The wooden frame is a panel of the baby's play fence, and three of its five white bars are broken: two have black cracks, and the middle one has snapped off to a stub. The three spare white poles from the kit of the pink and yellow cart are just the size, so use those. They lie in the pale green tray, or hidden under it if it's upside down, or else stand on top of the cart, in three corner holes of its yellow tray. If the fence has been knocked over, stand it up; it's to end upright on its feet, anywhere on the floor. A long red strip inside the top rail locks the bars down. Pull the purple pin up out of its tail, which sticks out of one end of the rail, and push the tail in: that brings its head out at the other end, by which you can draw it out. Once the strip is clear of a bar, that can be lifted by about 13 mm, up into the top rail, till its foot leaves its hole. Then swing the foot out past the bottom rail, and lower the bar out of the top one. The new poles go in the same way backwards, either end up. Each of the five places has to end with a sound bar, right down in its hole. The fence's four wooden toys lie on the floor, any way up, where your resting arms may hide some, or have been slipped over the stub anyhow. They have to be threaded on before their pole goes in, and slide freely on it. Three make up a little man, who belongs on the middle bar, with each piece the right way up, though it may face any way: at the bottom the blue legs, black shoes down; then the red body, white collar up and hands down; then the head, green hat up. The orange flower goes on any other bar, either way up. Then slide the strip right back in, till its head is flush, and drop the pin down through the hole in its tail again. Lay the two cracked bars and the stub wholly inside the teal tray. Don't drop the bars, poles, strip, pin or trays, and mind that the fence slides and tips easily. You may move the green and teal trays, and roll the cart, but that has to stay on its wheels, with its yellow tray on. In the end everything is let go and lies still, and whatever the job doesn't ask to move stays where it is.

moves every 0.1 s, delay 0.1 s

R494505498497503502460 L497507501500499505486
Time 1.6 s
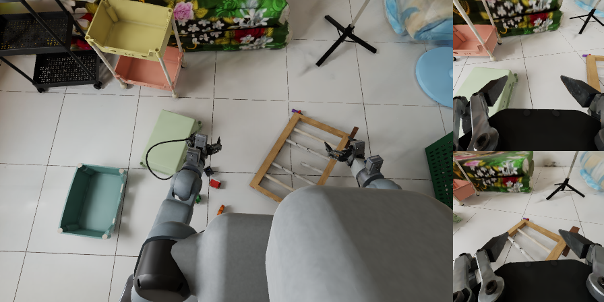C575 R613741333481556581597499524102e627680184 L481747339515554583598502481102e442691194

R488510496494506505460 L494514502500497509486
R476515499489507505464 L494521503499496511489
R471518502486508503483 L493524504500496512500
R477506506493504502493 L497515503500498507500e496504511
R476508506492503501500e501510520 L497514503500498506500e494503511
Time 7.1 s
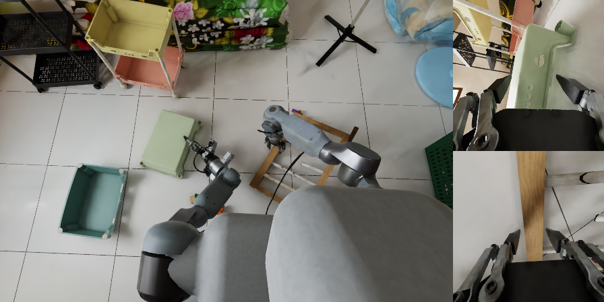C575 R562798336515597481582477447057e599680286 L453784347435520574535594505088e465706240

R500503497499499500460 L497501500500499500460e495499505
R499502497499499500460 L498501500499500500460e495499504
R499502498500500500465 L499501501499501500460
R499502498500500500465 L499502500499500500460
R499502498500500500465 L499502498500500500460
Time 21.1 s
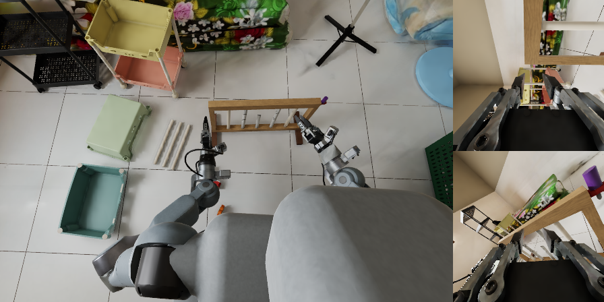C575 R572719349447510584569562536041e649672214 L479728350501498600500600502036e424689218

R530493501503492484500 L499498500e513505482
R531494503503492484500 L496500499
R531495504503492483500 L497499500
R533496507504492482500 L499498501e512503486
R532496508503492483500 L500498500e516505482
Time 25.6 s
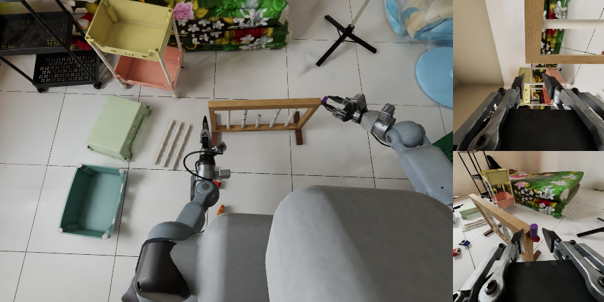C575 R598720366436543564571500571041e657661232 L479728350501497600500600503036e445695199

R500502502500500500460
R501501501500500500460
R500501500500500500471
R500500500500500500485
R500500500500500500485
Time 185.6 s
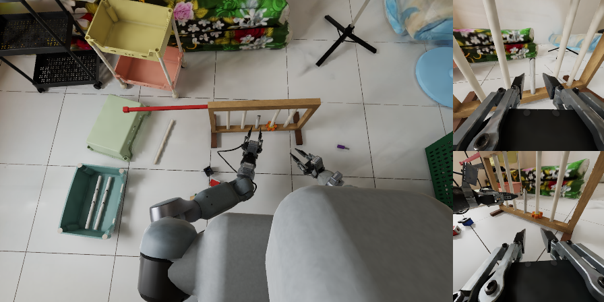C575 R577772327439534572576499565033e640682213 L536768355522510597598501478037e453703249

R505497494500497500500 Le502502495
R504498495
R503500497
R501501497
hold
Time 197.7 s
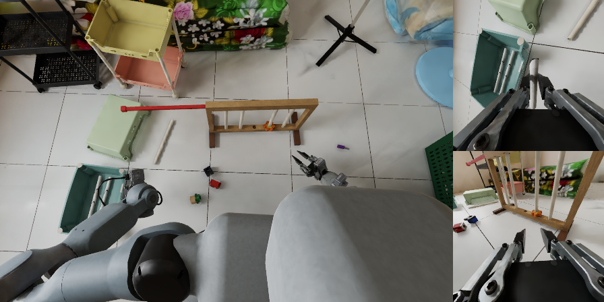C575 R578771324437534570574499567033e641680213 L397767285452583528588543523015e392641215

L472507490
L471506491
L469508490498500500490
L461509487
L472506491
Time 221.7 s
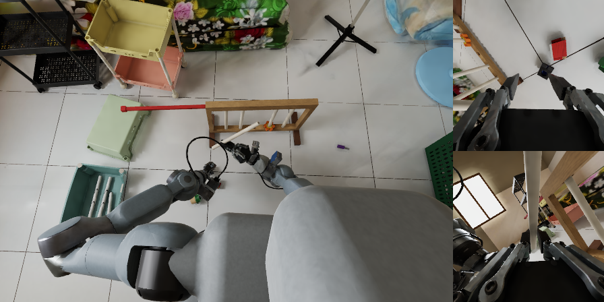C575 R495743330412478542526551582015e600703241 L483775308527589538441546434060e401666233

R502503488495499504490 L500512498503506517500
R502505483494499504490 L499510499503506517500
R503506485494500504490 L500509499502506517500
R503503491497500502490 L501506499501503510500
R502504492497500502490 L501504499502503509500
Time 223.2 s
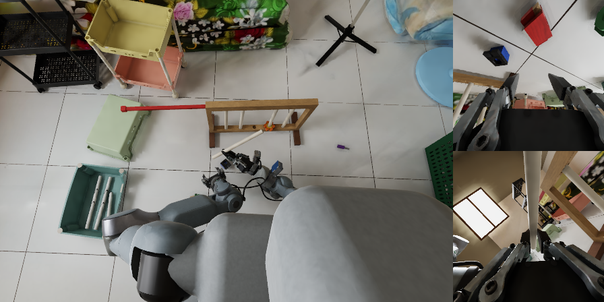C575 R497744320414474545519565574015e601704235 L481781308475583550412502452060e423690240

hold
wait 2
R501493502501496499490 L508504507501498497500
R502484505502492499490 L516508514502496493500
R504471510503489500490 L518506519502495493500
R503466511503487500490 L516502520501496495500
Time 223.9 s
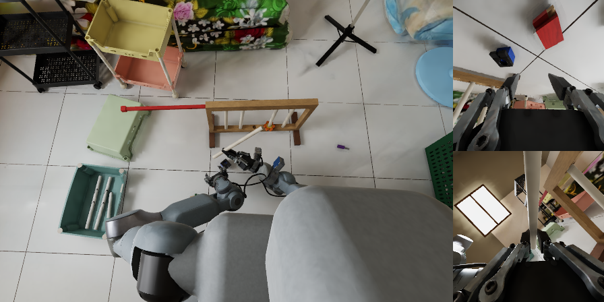C575 R497740321411474537513564576015e605702238 L484783311478584550414508449060e426692240

R502476508503491500490 L512500515501498497500e513508498
R501479507503492500490 L514498510499496500500e521513499
R500482503501491500490 L517499504496494502500
R503480508502492500490 L521497507497495501500
R502484506502494500490 L515496508498496501500
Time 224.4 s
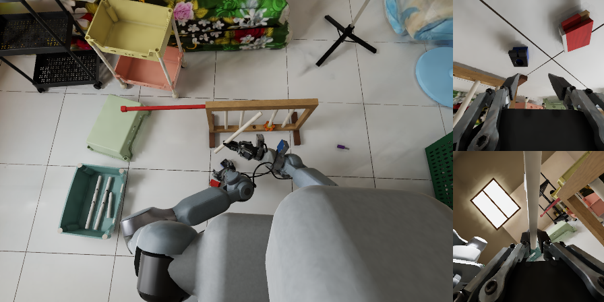C575 R498728325406473521500561579015e610699247 L493783316477586546418508443060e436697241

R501491503501496500490 L507498504
R501494501501497500490 L507499503499498501500e515507494
R501495501500497499490 L506499502498498502500e518508492
R501495502500497499490 L509500499497497501500
R501494502 L506500500498497501500
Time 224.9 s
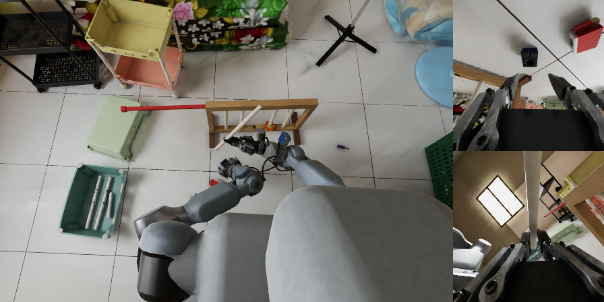C575 R499724327405473514495560580015e611697252 L498782317473586543421505439060e445701241

R500494501501497500490 L506499501
R501495501501497500490 L507498502499498501500e516506495
R501497503 L506499502e518506492
L504501499
L498502498
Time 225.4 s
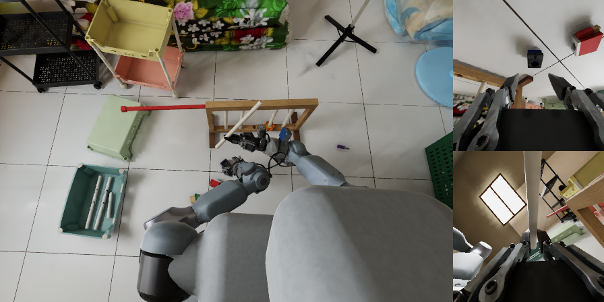C575 R499721328404473510492559580015e612696254 L501781318471587540423503437060e451703240

hold
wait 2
L497509501
L495518503
L494524503
L495522503
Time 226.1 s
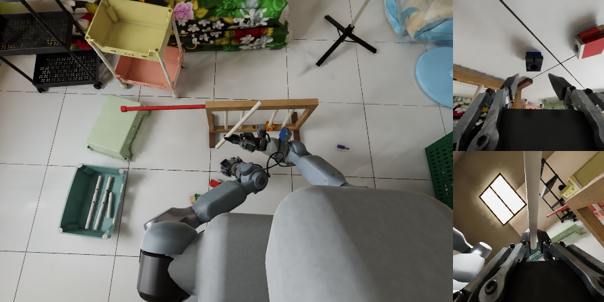C575 R499721328404473510492559580015e612696254 L500786319471587540422503437060e452703240

L497513502
L498510503e507502498
L500510504e508502498
L499511501
L499507500
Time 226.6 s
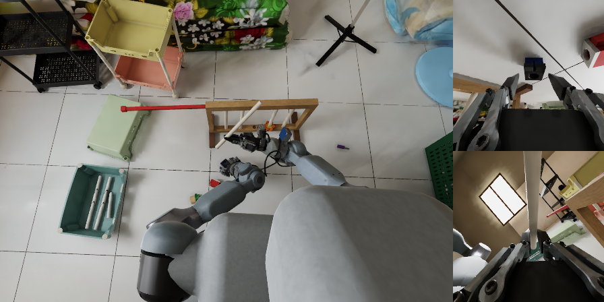C575 R499721328404473510492559580015e612696254 L498793320470587540423503437060e454704239

L500506501
L501506502
L500507501
L500507502
L500506502
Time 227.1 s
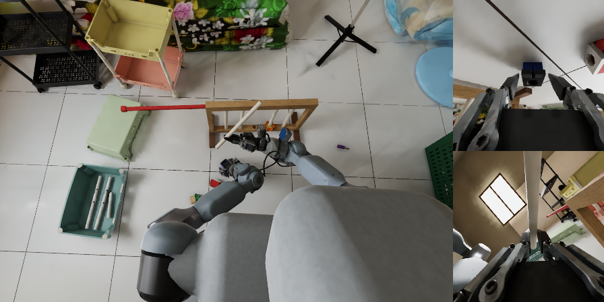C575 R499721327404473510492559580015e612696254 L497797320470587540422502437060e454704239

L501502502500499500460
L502500502500499500460
L502499502500500500460
L500499502500500500466
L500499502500500500466
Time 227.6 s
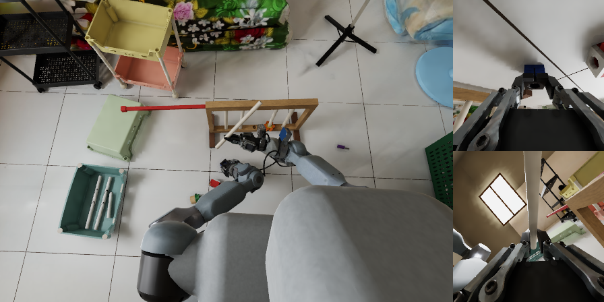C575 R499721327404473510492559580015e612696254 L497798320470587540423502437036e455704240

L500499501500500500465
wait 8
L500488500
L500475500
L503472494500499493490
L505475488498499488490
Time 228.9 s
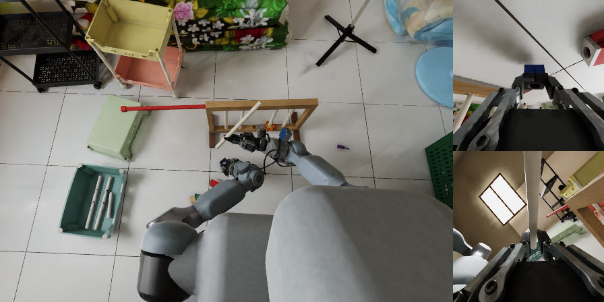C575 R499721327404473510492559580015e612696254 L497792320471587539423502436036e452703239

L503482481497498485490
L505486480497498481490
L503487476496498481490
L501484476496498482490
L504480476496498481490
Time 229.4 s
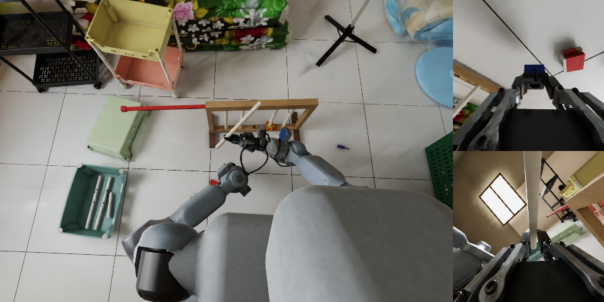C575 R499721327404473510492559580015e612696254 L499784310497595532428520433036e437698229

L502477475496497482490
L503471476496497482490
L504468475495498482490
L502465477495498482490
L502463477495497482490
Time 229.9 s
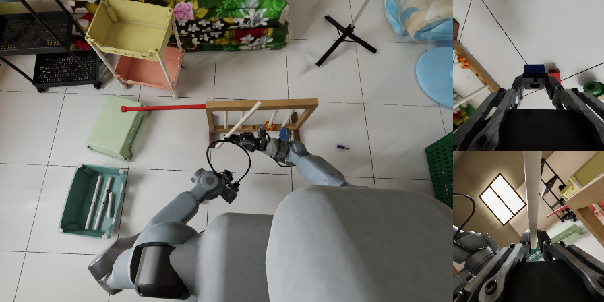C575 R499721327404473510492559580015e612696254 L502772296529593522441536428036e421686216

L502459478494497483490
L503457478493497483490
L504454482494497483490
L503453483493497484490
L504451485492496484490
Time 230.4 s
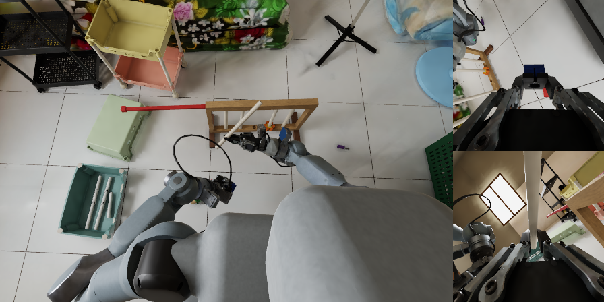C575 R499721327404473510492559580015e612696254 L505751284557581512458542420036e409670207

L504451488492496485490
L505451491492496485490e487473492
L506450494491496485490e489476494
L506451500491495486490
L508452503490495487490
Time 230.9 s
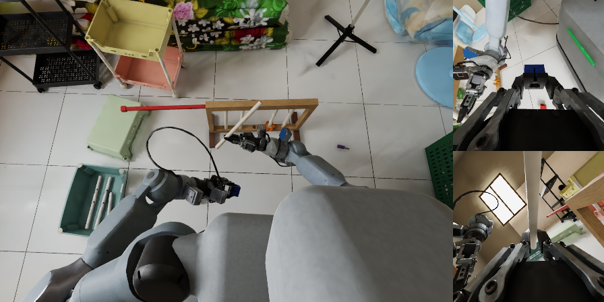C575 R499721327404473510492559580015e612696254 L509725278578562504476537410036e402658203

L509455509489494488490
L510456515489494488490
L512459523489493488490
L512464529488493489490
L515469536487493490490e498517537
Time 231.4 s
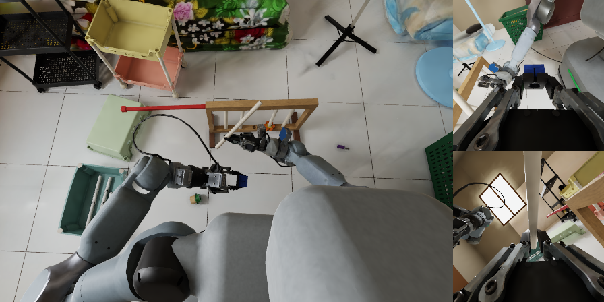C575 R499721327404473510492559580015e612696254 L516701283591542502493519402036e402661207

L517472542486493491490e501521543
L515480541488494493490
L513486538491494495490
L513489536491494496490
L509492525494496497490
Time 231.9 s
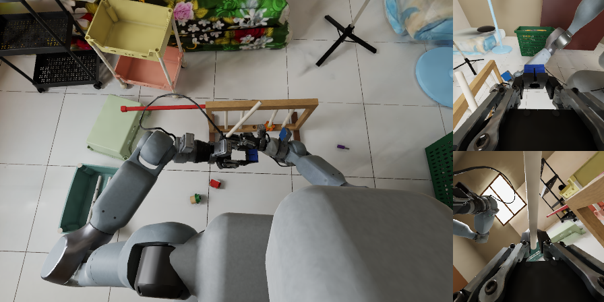C575 R499721327404473510492559580015e612696254 L524690301595530504505497400036e405671225

L509495526494497497490
L511496531492496497490
L513494537492495496490
L509496527494496497490
L510498527494496498490e504502525
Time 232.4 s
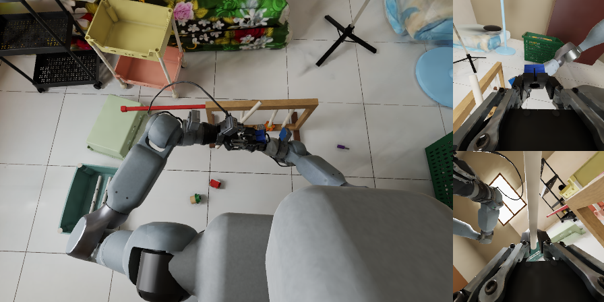C575 R499721327404473510492559580015e612696254 L530687315596526507511484402036e412680237

L512498532493496498490e505501531
L512500536493496499490
L509500527494497499490
L510500527494497499490
L512500532493496499490e507498529
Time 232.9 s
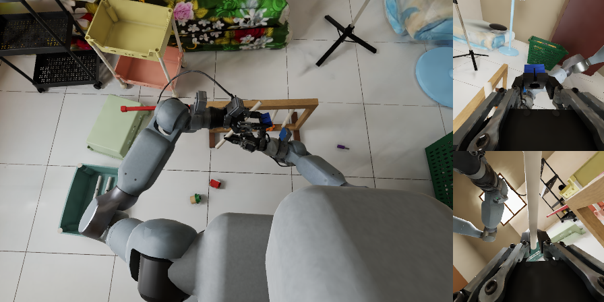C575 R499721327404473510492559580015e612696254 L536686328597524509516473405036e416682250

L514500536493496498490e506494533
L508503526495498500490
L507506526495497500490
L508507532493496499490
L509509536492496498490e508493528
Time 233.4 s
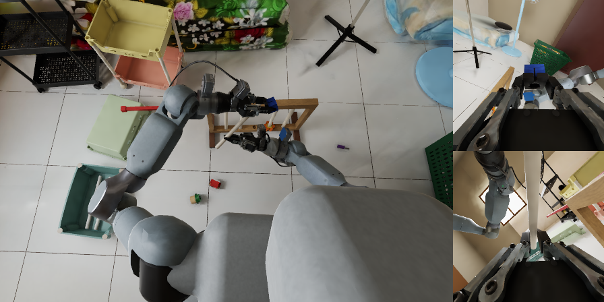C575 R499721327404473510492559580015e612696254 L541686342597523512520463409036e421682262

L506507526495497499490e498486523
L499514520497498501490
L497515517496498500490
L496515517496498500490
L498512513497499500490e495489511
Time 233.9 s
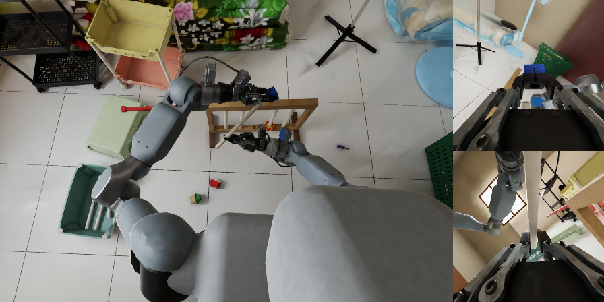C575 R499721327404473510492559580015e612696254 L542691353596523514523455414036e423679270

L498509511498499500490e492486511
L495511507
L495509503
L495508502
L495509502e492489503
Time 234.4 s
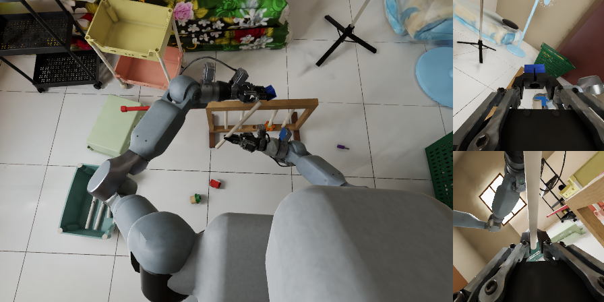C575 R499721327404473510492559580015e612696254 L541694357596522514524453415036e421676273

L494510502e490487504
L494509502
L498504502
hold
hold
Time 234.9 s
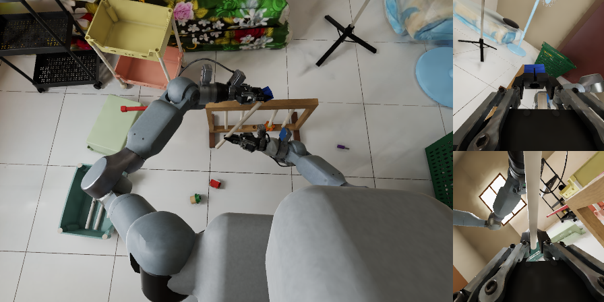C575 R499721327404473510492559580015e612696254 L539697357596523514524453415036e419672274

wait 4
L501500500
L502500501
L503501499
L503502496e495492502
L504504489e492492499
L504506484
L500504487
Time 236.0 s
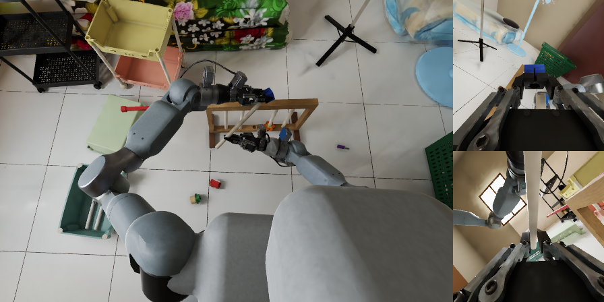C575 R499721327404473510492559580015e612696254 L541698355596523515524453415036e417671274

L495504492
L492500498
L494497500e493490502
L495495501e493488504
L495496502
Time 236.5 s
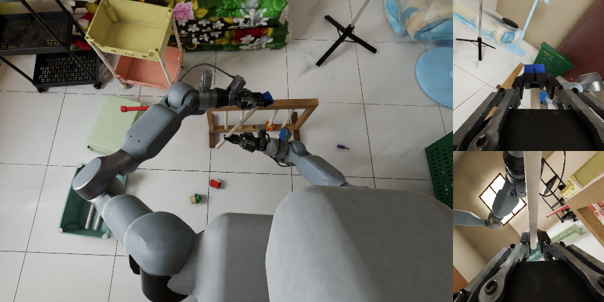C575 R499721327404473510492559580015e612696254 L539698353596522514524452415036e415669272

L496497500501499500490
L496498500501498498490
L497500499501497496490
L497503499501497495490
L496503498501497495490
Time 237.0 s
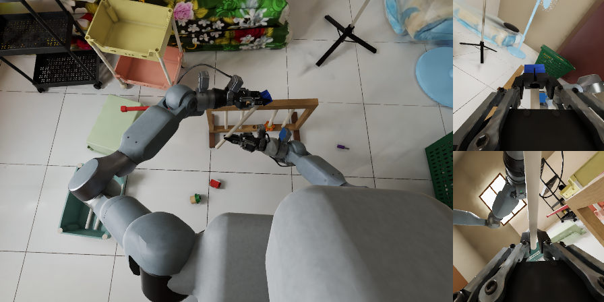C575 R499721327404473510492559580015e612696254 L538696353597518517524453415036e413668271

L496503498500497495490
L496504498501497495490
L496504498501496494490
L495505497501494491490
L495507497502493489490
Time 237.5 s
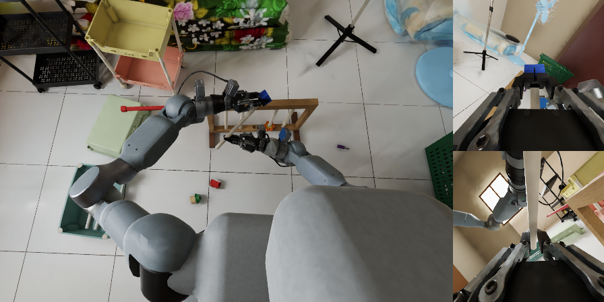C575 R499721327404473510492559580015e612696254 L537695353597506524524453415036e413671266

L496509496501495491490
L497509496500496494490
R501498502 L497509497499498497490
R501498502 L498509497
R501497502 L498508497
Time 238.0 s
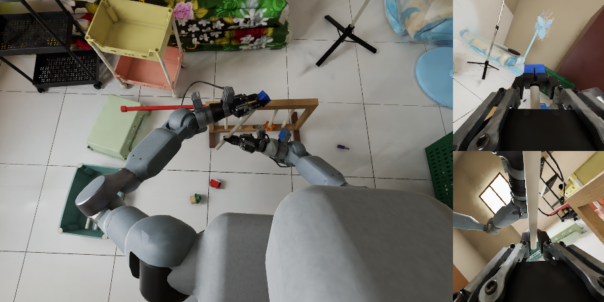C575 R499722327404473510492559580015e612696254 L537695353595492531524452415036e414676261

R501497503 L498508497
R501497503 L498508497
R501497503 L498508497
R501497503 L498508497
R501497503 L498508497
R501497503 L502506500499501503490
R501497503 L505504501498501504490
R501497503 L505503501499501503490
R501498501 L504502500499501502490
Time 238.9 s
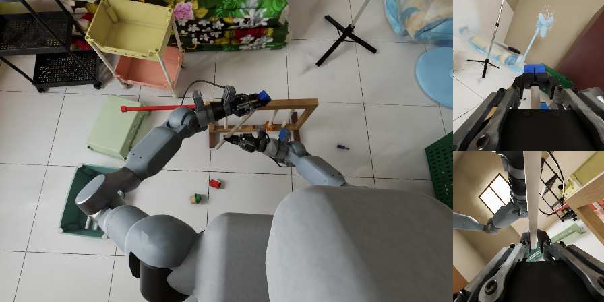C575 R499721327404473510492559580015e612696254 L538696353595495531524452416036e415676262

L504503500
L503503500499502504490
R499500498 L502503499499503506490
R498500497 L501502500499504508490
R498501497 L502503499498506510490
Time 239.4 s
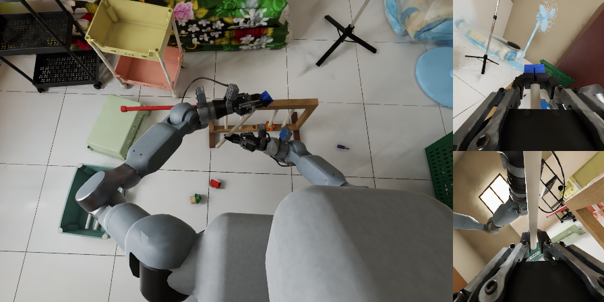C575 R499721328404473511492559580015e612696254 L539697353596502527524452416036e415674265

R499501497 L503503499497507511490
R499501498 L502502499498506511490
R499501498 L501502500498505510490
R499501497 L501502500498505509490
R499501497 L501501500500503506490
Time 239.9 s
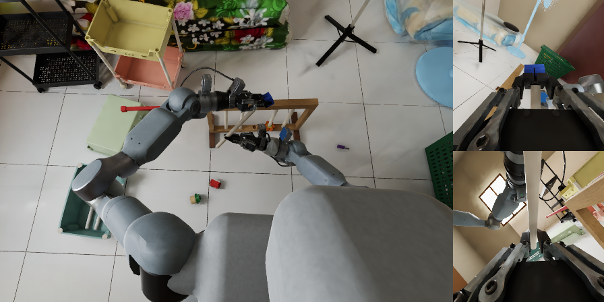C575 R499721328404473511492559580015e612696254 L540699352597520516524452416036e414669272

R498501498
R498502498
R498502498
R498501498
R498501498
R498502498
R498502498
R498501498
R498501498
R498502498
R498502498
R498501498
R498501498
R498502498
R498502498
R498501498
R498501498
R498501498
R498501498
R498501498
R498501498
R499501498
R499501498
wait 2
L499499499
L497499498
L496497500
L496495501
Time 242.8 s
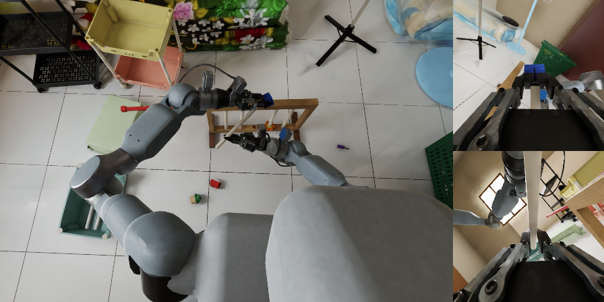C575 R499721328404473510492559580015e612696254 L540699352596524514525453415036e414668273

L496493502
L496492503
L497493502501499497490e495493501
L497495502501498496490e495495498
L498499500502498496490
